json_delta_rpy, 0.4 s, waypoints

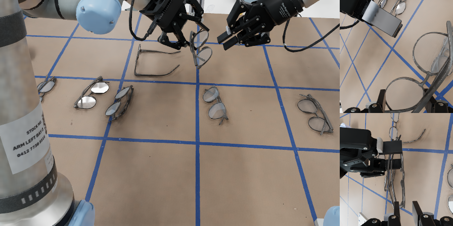R 462 -50 211, -2 74 -67, 11 -67 -74, 20. L 532 9 176, 15 -73 -67, -53 51 -68, 53. Camera -134 47 572, 69 4 -72, 6 -100 1

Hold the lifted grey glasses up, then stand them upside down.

{"right": {"position": {"x": 1.9, "y": 34.3, "z": -32.1}, "rotation": {"roll": -0.6, "pitch": -1.2, "yaw": -0.9}, "grip": 0.22}, "left": {"position": {"x": 0.1, "y": 0.3, "z": 0.0}, "grip": 0.14}}
